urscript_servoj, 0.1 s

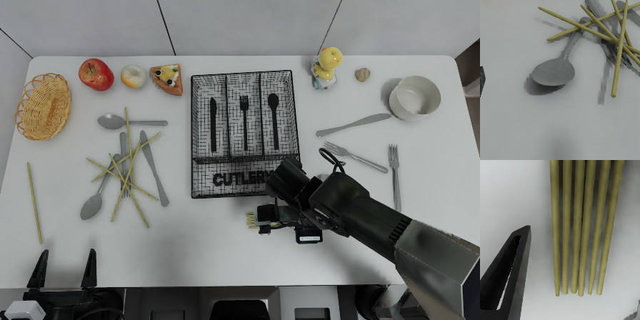R joints 46 106 -76 58 -2 -45, 199 -137 45, 0 0 -100, 100 2 0, 54. L joints -2 2 -2 4 2 -4, 129 336 96, 99 -1 -11, 0 -100 8, 92. Camera 147 1 699, 27 -1 -96, -2 -100 1
servoj([0.8083, 1.8505, -1.3301, 1.0201, -0.0269, -0.7869]) # right
rq_move(105) # right
servoj([-0.0306, 0.0387, -0.0305, 0.0662, 0.0263, -0.0743]) # left
rq_move(0) # left

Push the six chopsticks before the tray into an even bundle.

servoj([0.8067, 1.8588, -1.2941, 0.9772, -0.0246, -0.7890]) # right
rq_move(104) # right
